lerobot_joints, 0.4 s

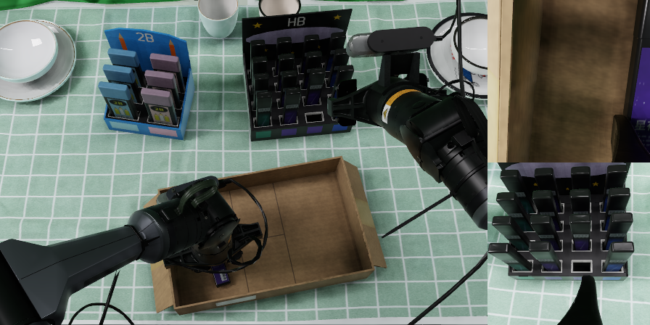R joints 25 84 -68 -14 39 25, 383 -157 215, 64 14 -76, 15 -99 -6, 64. L joints -51 103 -60 2 51 -72, 200 54 22, -1 0 -100, 33 -94 0, 22. Camera 4 -2 851, 39 2 -92, 1 -100 -1
{"right_j1.pos": 25.1, "right_j2.pos": 84.3, "right_j3.pos": -67.9, "right_j4.pos": -13.8, "right_j5.pos": 38.8, "right_j6.pos": 24.7, "right_grip.pos": 64, "left_j1.pos": -51.1, "left_j2.pos": 103.2, "left_j3.pos": -60.5, "left_j4.pos": 2.3, "left_j5.pos": 51.2, "left_j6.pos": -72.3, "left_grip.pos": 22}

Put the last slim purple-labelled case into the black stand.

{"right_j1.pos": 25.1, "right_j2.pos": 84.3, "right_j3.pos": -68.0, "right_j4.pos": -13.8, "right_j5.pos": 38.8, "right_j6.pos": 24.7, "right_grip.pos": 65, "left_j1.pos": -51.2, "left_j2.pos": 98.2, "left_j3.pos": -63.8, "left_j4.pos": 2.1, "left_j5.pos": 57.9, "left_j6.pos": -72.0, "left_grip.pos": 0}
